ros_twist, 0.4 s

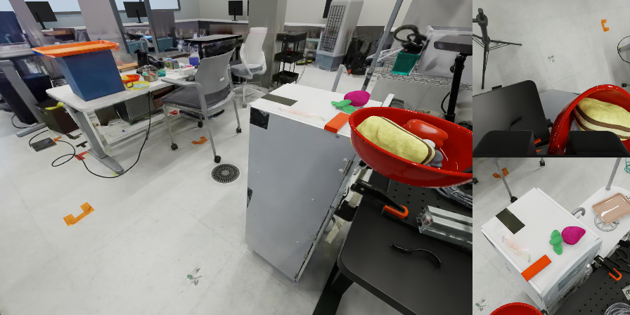R 261 245 75, 49 23 -84, 86 -23 44, 5. Camera 361 544 226, 52 -58 -63, -75 -67 -1

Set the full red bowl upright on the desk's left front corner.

twist: {linear: {x: -0.103, y: 0.035, z: -0.045}, angular: {x: 0.02, y: 0.01, z: 0.14}}
gripper: {position: 0.000}
